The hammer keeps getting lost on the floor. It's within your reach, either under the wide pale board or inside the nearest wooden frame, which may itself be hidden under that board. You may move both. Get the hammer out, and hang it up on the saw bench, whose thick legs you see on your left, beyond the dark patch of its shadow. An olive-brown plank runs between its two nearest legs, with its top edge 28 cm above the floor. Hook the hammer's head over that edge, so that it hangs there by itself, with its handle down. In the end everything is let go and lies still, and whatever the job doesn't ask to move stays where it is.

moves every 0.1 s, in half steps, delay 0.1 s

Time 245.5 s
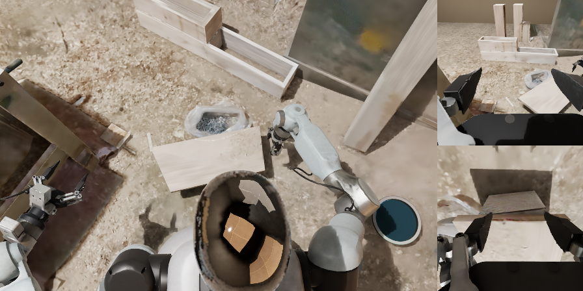C571 R553853373486599497506498400071e600759295 L393742321536529589592506461093e414728177

R487542504
R485528504
R482520499
R480508499
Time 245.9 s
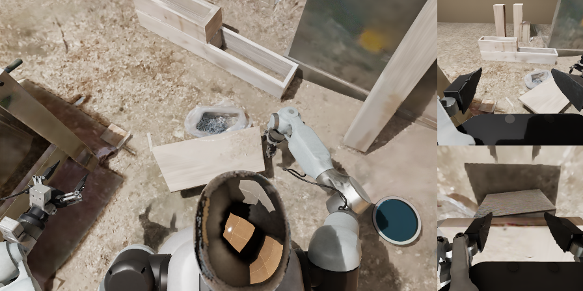C571 R550860374486599497506498400071e595761297 L393742321536529589592506461093e414728177

R478502496
R472500495
R461500493
R445500491
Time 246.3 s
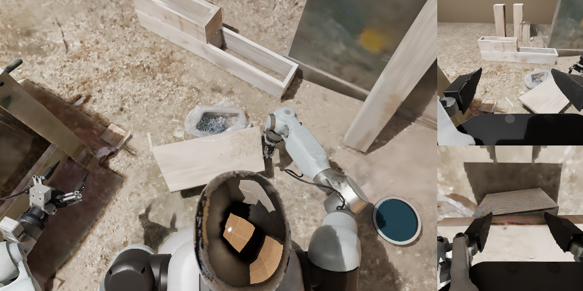C571 R549861374488599497505498400071e594761297 L393742321536529589592506461093e414728177

R431498488e482502509
R423498485499496506500e482502509
R437496489
R439496490
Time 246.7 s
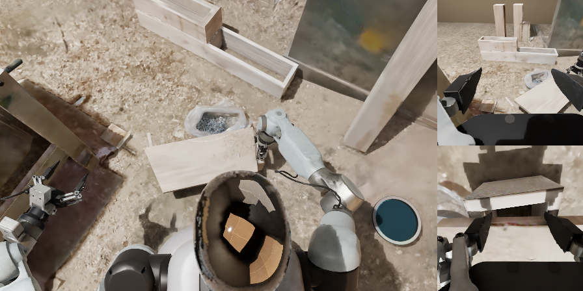C571 R540861372488599497505498400071e591762298 L393742321536529589592506461093e414728177

R435494489
R433494489
R435496489
R439496490
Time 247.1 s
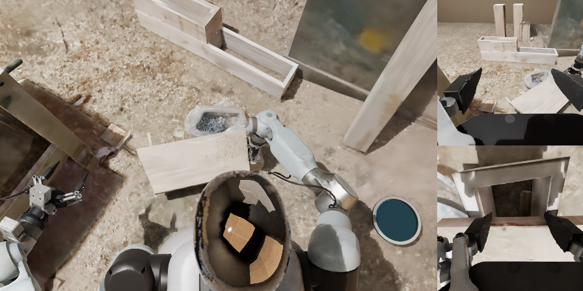C571 R532861371488599497505498400071e587763299 L393742321536529589592506461093e414728177

R439496488
R439496488
R445496487
R453498488e488496510
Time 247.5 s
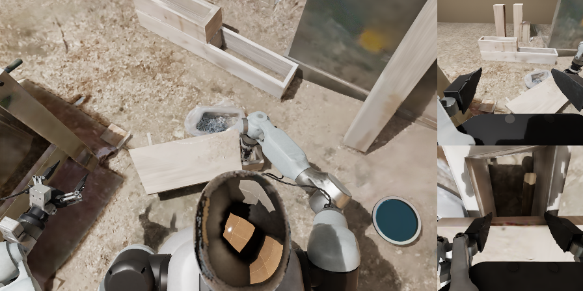C571 R524861370488599497505498400071e583764300 L393742321536529589592506461093e414728177

R469498493e496494510
R471496491
R475498494
R471496493
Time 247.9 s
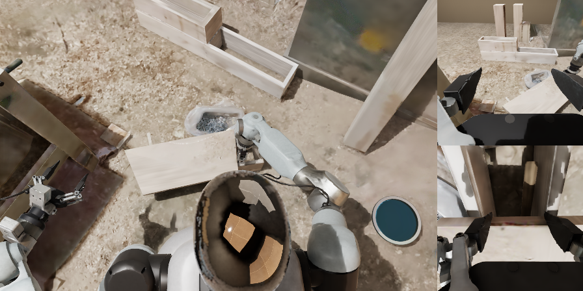C571 R520861369488599497505498400071e582763301 L393742321536529589592506461093e414728177

R467496490
R465496490
R467498490
R471498491
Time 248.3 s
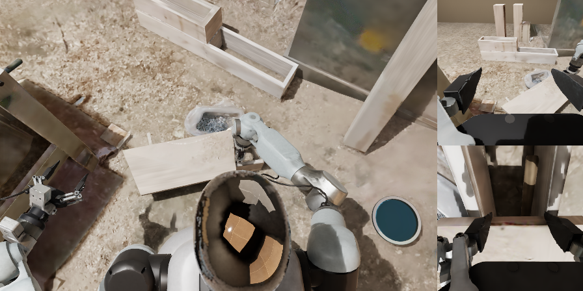C571 R518861369488599498505498400071e581763302 L393742321536529589592506461093e414728177

R477498492
R479498492
R479498492
R479498492
R479498492
R479498492
R479498492
R479498492
R499494496 L505528497491488490478
R518490499 L511558494485478483478
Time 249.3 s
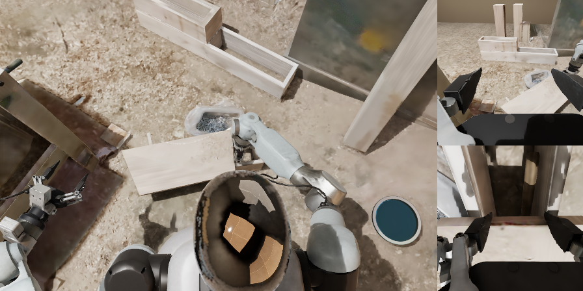C571 R517861369488599497505498400071e581763302 L393743321535529589592505462091e415728177

R538480500503498505500 L522572492481476479482
R554474503505500505500 L524570492481476479493
R557470500507500507500 L522568492481474479500
R555464499507498507500 L522568492483474479500
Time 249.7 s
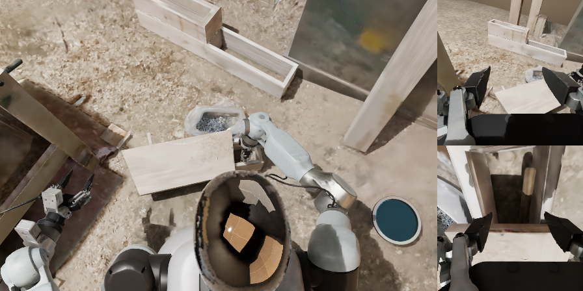C571 R525857369484599499507500400071e589762299 L395757320523537590597487481071e424729173

R557460498509498508500 L523566494483476479500
R557456498510500510500 L521566495483476479500e514486488
R558454496512500510500e561496441 L521566495483476481500e502476488
R560452496512498510500e555496438 L524572490479476480500
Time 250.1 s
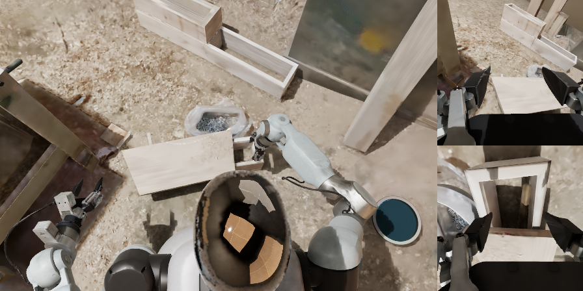C571 R536849369478597505507507400071e601760291 L397771318511546588596472502071e430729171

R535470496507498507500 L519540495488486486500
R535472498505500505500 L514534500492486486500e482484499
R538466494507500507500 L508550499487478484500e473484502
R551464499509500508500 L516564499479476480500
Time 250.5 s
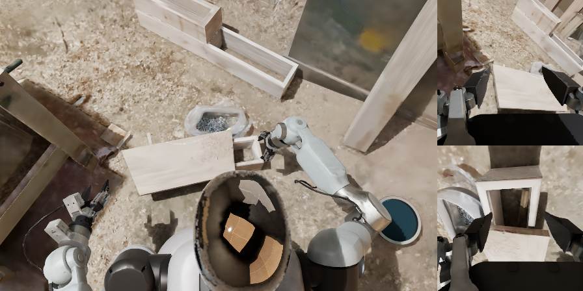C571 R543842368473596510508512401071e609760283 L399782317504553585591462519071e430728170

R545468498509500508500e522500453 L515556507481476479500
R533476497507500505500e509510459 L509544516485476479500e470528523
R525480496505500505500 L505544517483474479500e453520528
R517486497 L503540521481476481500
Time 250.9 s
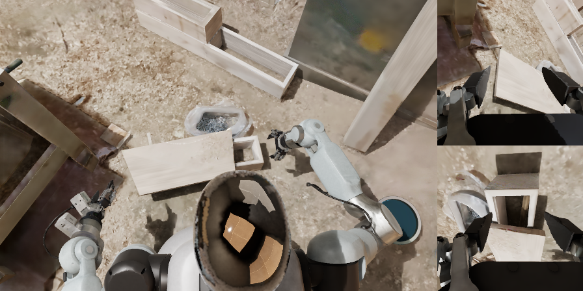C571 R551837367468594515507518402071e614759276 L400794318498565576578454541071e426733174

R516490501 L502534525483476479500
R506496499e492510488 L499532528483476479500e445534549
R504498499e488514488 L496536526483474481500e430522555
L494538523483476483500
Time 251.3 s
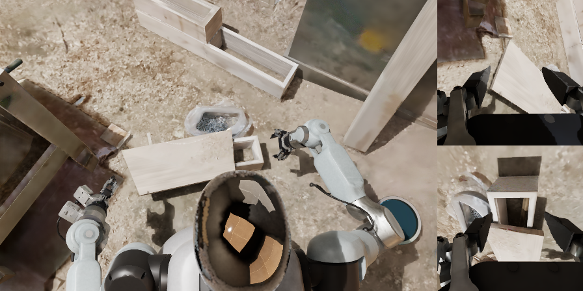C571 R553835367468593516507519402071e615759274 L400801323495575566561450561071e418741183

L496540524483476481500
L493538527483474479500
L493536527481474479500
L492536525481474481500e473542575
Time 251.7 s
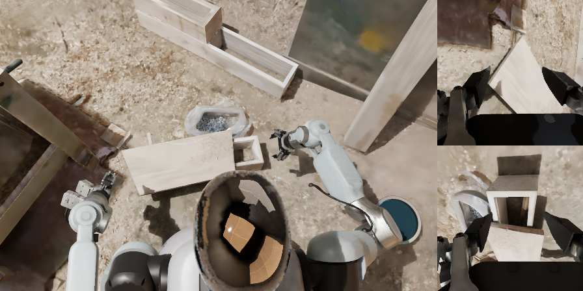C571 R553835367467593516507519402071e614760273 L399809327495584555541452577071e411750196

L491536527483474481500
Re493508495 L492540525483474481500
Re493508495 L492540525481472481500
L492540523481472479500e468512572
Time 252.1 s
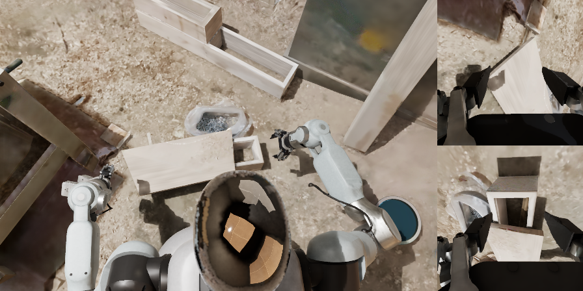C571 R553835367468593516507519402071e613760273 L398817331498590543518458589071e407758211

L492538525481474479500e458500568
L486540520481474483500
L492540523481474481500
L494542521481472479500e468494568
